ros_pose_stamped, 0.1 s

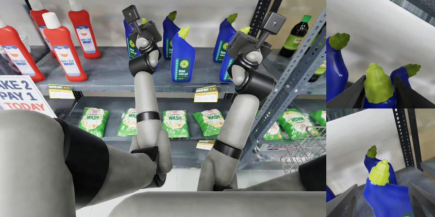R 602 -216 202, 97 -24 6, -21 -93 -29, 65. L 732 117 202, 99 -3 17, -10 -90 43, 36. Base. Camera 66 60 419, 70 0 -71, 0 -100 0
right_pose: {position: {x: 0.6020, y: -0.2164, z: 0.2022}, orientation: {x: -0.659, y: 0.183, z: -0.729, w: 0.020}}
right_gripper: {position: 0.0650}
left_pose: {position: {x: 0.7315, y: 0.1170, z: 0.2016}, orientation: {x: 0.631, y: 0.133, z: 0.742, w: 0.183}}
left_gripper: {position: 0.0362}
base: {forward: 0.0000, left: 0.0000, turn_left: 0.000}

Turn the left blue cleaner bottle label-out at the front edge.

right_pose: {position: {x: 0.6020, y: -0.2162, z: 0.2024}, orientation: {x: -0.659, y: 0.183, z: -0.729, w: 0.020}}
right_gripper: {position: 0.0656}
left_pose: {position: {x: 0.7306, y: 0.1169, z: 0.2117}, orientation: {x: 0.621, y: 0.133, z: 0.749, w: 0.185}}
left_gripper: {position: 0.0000}
